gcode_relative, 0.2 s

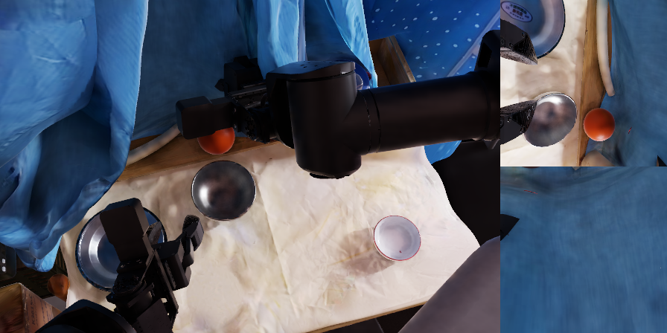R 645 -67 214, 86 10 -50, 50 -23 83, 5. L 433 101 113, 63 -30 -71, -25 -95 18, 48. Camera 174 78 880, 36 -17 -92, -42 -91 0

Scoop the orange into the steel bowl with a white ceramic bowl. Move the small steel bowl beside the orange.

T1 G91 G1 X0.0 Y0.0 Z0.0 A0.0 B0.0 C0.0 S0.0
T2 G91 G1 X-4.3 Y3.8 Z3.6 A-0.1 B0.0 C-0.1 S49.9
